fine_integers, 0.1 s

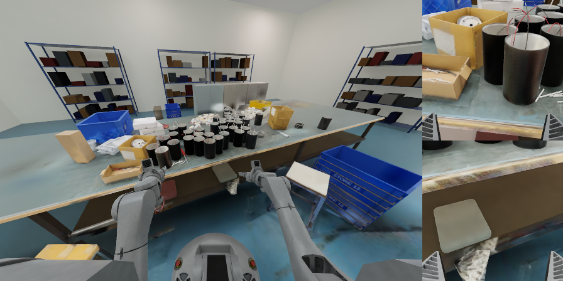R 512 -243 -3, 77 -3 -64, -3 -100 1, 118. L 384 358 142, 76 41 -50, 47 -88 0, 119. Base. Camera -114 23 640, 86 0 -50, 0 -100 0
51182,-24331,-327,28205,-330,13251,11849,38377,35841,14215,-24568,-6103,-14148,11922,0,0,0

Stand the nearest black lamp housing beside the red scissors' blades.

51182,-24331,-316,28200,-330,13262,11849,38380,35842,14218,-24566,-6099,-14154,11910,955,127,-133
